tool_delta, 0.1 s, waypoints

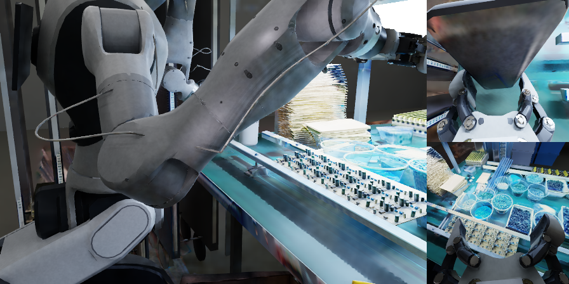R 321 8 679, 74 24 63, 65 0 -76, 126. L 36 228 1365, 73 58 35, 37 8 -93, 86. Camera 334, 0 23 97, 100 0 0

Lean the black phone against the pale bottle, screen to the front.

L503498509497508510460
